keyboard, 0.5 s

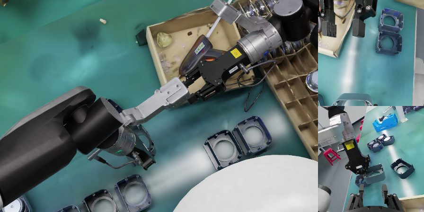R 64 906 309, -83 21 -52, -37 51 78, 36. L -23 972 188, 34 94 0, 56 -20 -81, 2. Camera 1074, 0 96 29, 100 0 0

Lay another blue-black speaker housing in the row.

L> d49 f26 s60 i9 e7 j7 x2
